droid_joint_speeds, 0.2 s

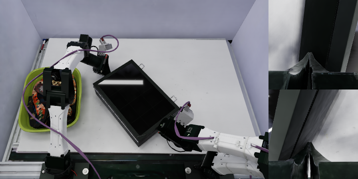R joints 60 64 26 -22 32 86, 177 -119 53, 67 10 -74, -39 -80 -46, 0. L joints -7 138 117 -56 49 18, 458 130 74, 6 -76 -65, -53 -58 62, 0. Camera -162 12 949, 52 0 -85, -1 -100 0

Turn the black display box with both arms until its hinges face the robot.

[0.01, 0.00, 0.00, -0.03, 0.02, 0.02, 0.99, 0.03, -0.09, -0.11, -0.20, 0.06, 0.78, 1.00]
